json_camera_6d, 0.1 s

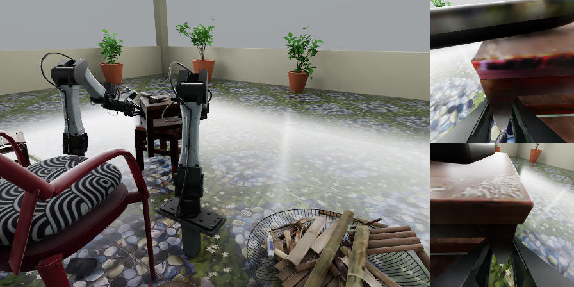R -119 -134 1294, -34 6 94, 91 -22 34, 29. L -394 -173 1399, 86 17 48, 39 39 -83, 29. Camera 661, 0 -93 -37
{"right": {"position": [-0.119, -0.134, 1.294], "rotation": [-0.233, -0.972, -0.018, 0.912, -0.225, 0.344], "gripper": 0.029}, "left": {"position": [-0.394, -0.173, 1.399], "rotation": [0.326, -0.907, -0.265, 0.393, 0.385, -0.835], "gripper": 0.029}}

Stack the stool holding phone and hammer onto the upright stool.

{"right": {"position": [-0.118, -0.126, 1.295], "rotation": [-0.229, -0.973, 0.009, 0.915, -0.212, 0.343], "gripper": 0.000}, "left": {"position": [-0.394, -0.167, 1.400], "rotation": [0.331, -0.909, -0.253, 0.389, 0.376, -0.841], "gripper": 0.000}}
